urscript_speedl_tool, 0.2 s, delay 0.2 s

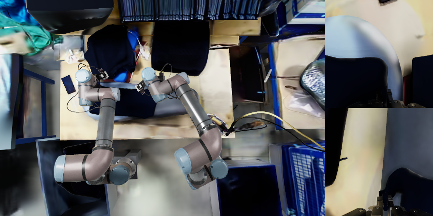R -70 1415 263, 0 100 0, 3 0 -100, 9. L -417 1415 252, 0 100 0, -3 0 100, 9. Camera 1543, 0 100 7, 100 0 0

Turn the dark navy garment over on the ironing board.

speedl(in_tool([0.006, -0.014, -0.162, 0.11, 0.00, 0.01]), a=5) # right
rq_move(254) # right
speedl(in_tool([-0.009, 0.013, -0.168, -0.12, 0.00, 0.00]), a=5) # left
rq_move(255) # left
